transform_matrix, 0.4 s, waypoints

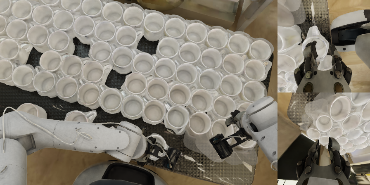R 384 -284 206, 0 0 -100, 69 73 0, 30. L 223 -49 96, -7 -41 -91, -99 17 0, 45. Camera 236 8 1144, 18 5 -98, 26 -97 0
right matrix: -0.728 0.686 0.000 0.384 0.686 0.728 0.001 -0.284 0.000 0.001 -1.000 0.206; gripper: 0.030
left matrix: -0.152 -0.986 -0.070 0.223 -0.895 0.167 -0.414 -0.049 0.420 0.000 -0.908 0.096; gripper: 0.045

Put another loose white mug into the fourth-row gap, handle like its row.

right matrix: -0.729 0.684 0.001 0.385 0.684 0.729 0.000 -0.284 0.000 0.001 -1.000 0.206; gripper: 0.031
left matrix: -0.153 -0.986 -0.073 0.222 -0.895 0.169 -0.412 -0.049 0.419 0.002 -0.908 0.082; gripper: 0.044
